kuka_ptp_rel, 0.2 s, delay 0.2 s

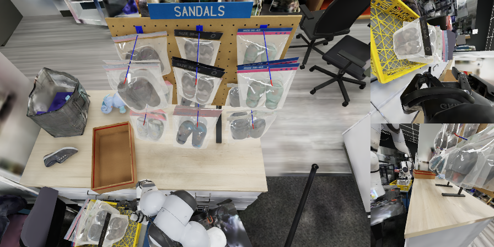R joints 14 15 18 -146 133 136 -70, 391 382 23, 29 84 -46, 28 38 88, 67. Camera 10 -1 1447, 48 -12 -87, -35 -94 -6

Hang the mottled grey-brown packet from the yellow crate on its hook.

PTP_REL {A1 1.96, A2 3.14, A3 -0.27, A4 1.80, A5 3.85, A6 -0.95, A7 -5.11}
GRIP(67.7)
